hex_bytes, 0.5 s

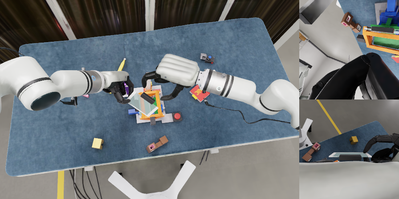R 14 518 223, -59 64 -49, -80 -40 45, 56, tips -21 89 119, -35 134 137, -30 86 77, -42 86 60, -61 81 54. L -62 562 209, 62 60 -50, 24 46 85, 2, tips 7 96 102, 31 104 135, 31 83 84, 45 84 67, 61 81 58. Camera 760, 0 93 36, 100 0 0

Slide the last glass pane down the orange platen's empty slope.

8008058B3800800800667800800800800800800800800800800800800800800800800800800800800800FFF800800800800800800800800800800800800800800800
